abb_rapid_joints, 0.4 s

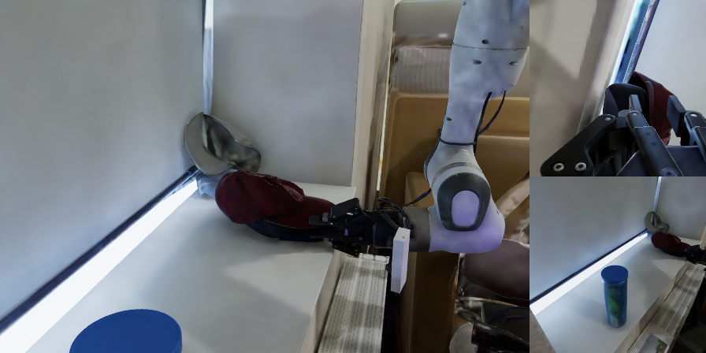R joints -50 46 -4 -127 118 95 -100, 504 -306 49, 99 16 -7, 2 29 96, 29. Camera 313 509 420, 33 -89 -30, -94 -35 0
MoveAbsJ [-50.3,46.3,-3.9,-126.9,118.0,94.9,-99.9], vmax, fine, tool0;
g_MoveTo 29.0;

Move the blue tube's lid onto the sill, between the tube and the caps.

MoveAbsJ [-49.4,44.6,-4.6,-128.5,118.1,95.5,-98.2], vmax, fine, tool0;
g_MoveTo 28.5;
